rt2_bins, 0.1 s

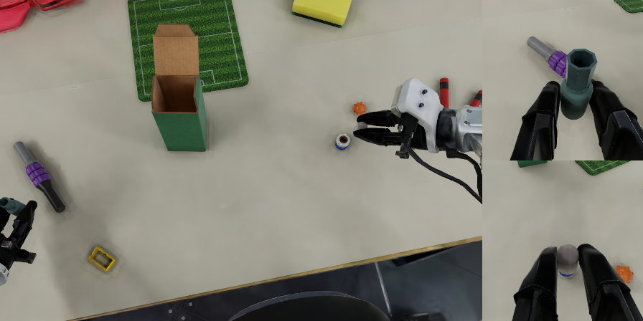R 334 -204 83, 43 73 -52, 86 -51 0, 18. L 323 317 54, 87 -29 -39, -31 -95 1, 20. Camera 103 28 672, 34 -7 -94, -20 -98 0

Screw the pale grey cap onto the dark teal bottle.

0 126 138 134 128 128 140 255 127 118 129 128 128 116 255
